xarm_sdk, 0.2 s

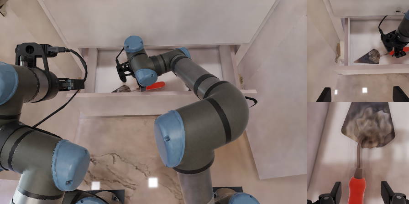R 572 100 192, -5 0 -100, 95 31 -5, 60. L 373 302 596, 47 -2 -88, -2 -100 1, 88. Camera 67 40 1170, 39 0 -92, -3 -100 -1
right.set_servo_cartesian([572.0, 100.3, 191.9, -177.1, -1.1, 107.8])
right.set_gripper_position(584)
left.set_servo_cartesian([372.7, 301.8, 595.9, 179.5, -28.3, -0.8])
left.set_gripper_position(850)

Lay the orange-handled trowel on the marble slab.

right.set_servo_cartesian([570.8, 102.0, 187.6, -177.0, -2.9, 107.7])
right.set_gripper_position(587)
